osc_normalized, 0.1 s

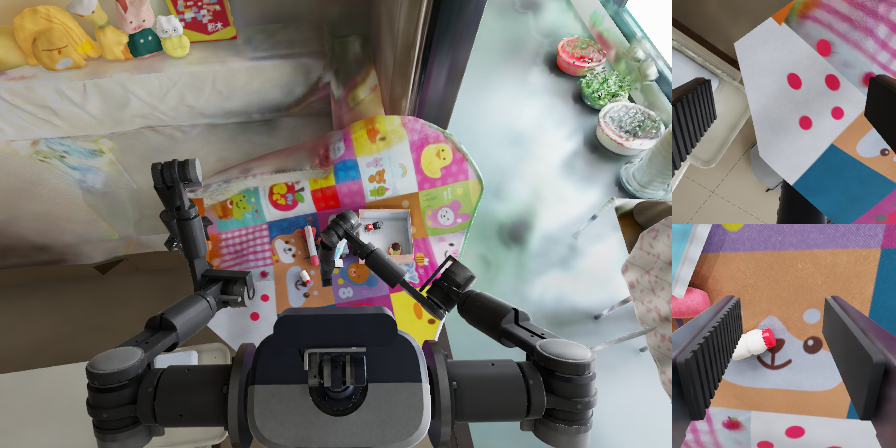R 441 54 98, 8 9 -99, -98 -15 -9, 44. L 457 430 312, -6 6 -100, 67 -73 -8, 74. Camera -98 -9 1417, 49 1 -87, -1 -100 -2

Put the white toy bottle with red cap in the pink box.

[0.009, 0.026, -0.005, -0.010, -0.039, 0.164, -0.24, 0.000, 0.000, 0.000, 0.000, 0.000, 0.000, -0.98]
